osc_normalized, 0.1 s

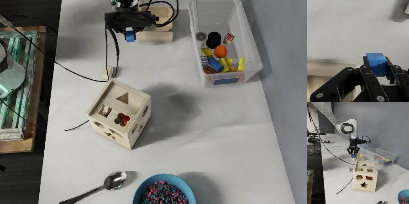R 496 33 97, 1 0 -100, -100 -1 -1, 28. Camera 530 -640 884, 3 46 -89, 100 -7 0

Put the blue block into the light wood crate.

[0.060, 0.051, 0.017, 0.000, 0.000, 0.000, 1.00]
